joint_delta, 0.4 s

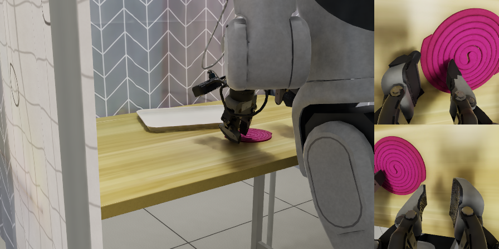R joints -113 -95 71 -133 -96 18 81, 243 -95 77, 33 19 -92, -8 -97 -23, 29. L joints 102 -79 -54 -117 76 41 -63, 242 58 16, 33 -19 -93, 10 -97 23, 28. Camera -545 736 313, 80 -54 -26, -56 -83 0

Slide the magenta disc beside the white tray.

R500500500500500500500499 L525411501524583515488499
